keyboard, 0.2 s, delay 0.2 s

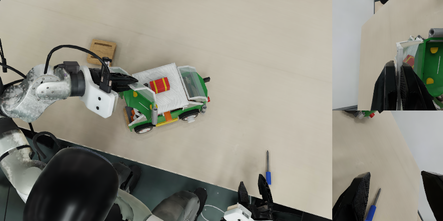R 208 809 70, -5 22 97, 55 -81 21, 58. L -70 617 252, 86 48 20, -25 72 -65, 5. Camera 928, 0 95 30, 100 0 0

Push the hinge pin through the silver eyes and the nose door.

R> d14 f13 s8 k2 e4 j7 L> x5
